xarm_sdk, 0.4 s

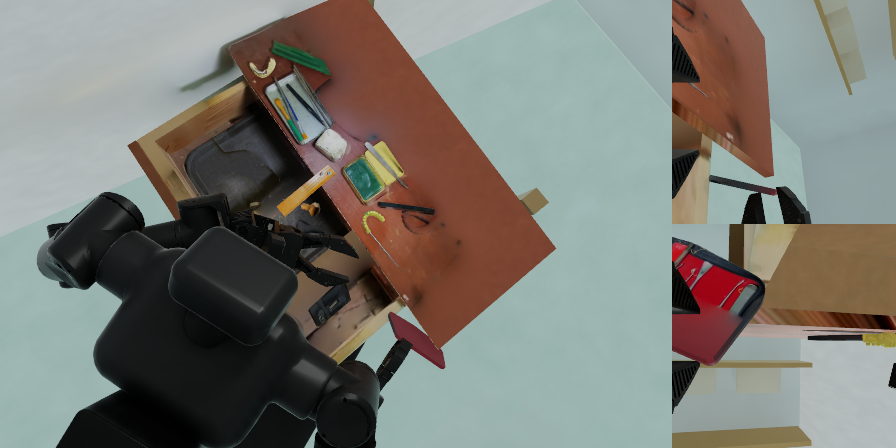R 101 -322 204, 100 -7 -4, 4 1 100, 37. L 186 -130 231, 23 -94 -24, -94 -16 -30, 53. Camera 159 -119 1539, 7 5 -100, 52 -85 0
right.set_servo_cartesian([101.3, -322.1, 203.6, 92.5, 0.7, 86.1])
right.set_gripper_position(294)
left.set_servo_cartesian([185.8, -130.3, 231.1, -128.9, -67.6, -129.4])
left.set_gripper_position(416)

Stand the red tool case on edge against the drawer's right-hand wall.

right.set_servo_cartesian([100.6, -318.8, 198.0, 93.5, 0.3, 86.5])
right.set_gripper_position(271)
left.set_servo_cartesian([141.0, -222.9, 199.5, -128.3, -63.4, -147.9])
left.set_gripper_position(283)
